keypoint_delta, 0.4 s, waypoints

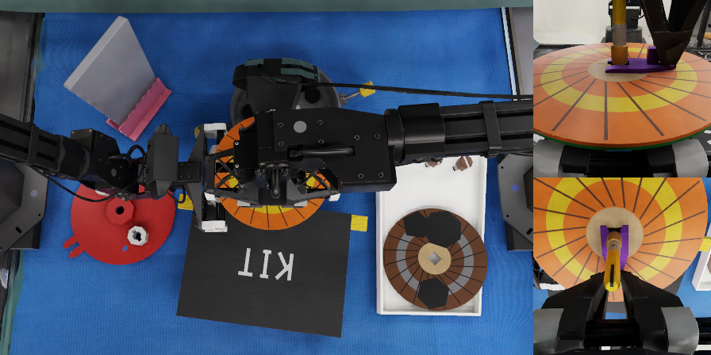R -4 599 111, -2 100 -3, 100 2 -1, 7. L -9 655 144, 100 -1 1, 1 -1 -100, 7. Camera 792, -2 98 21, 100 2 0

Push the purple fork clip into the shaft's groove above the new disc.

R500501517508499501493499502 L500501499500498505500498491
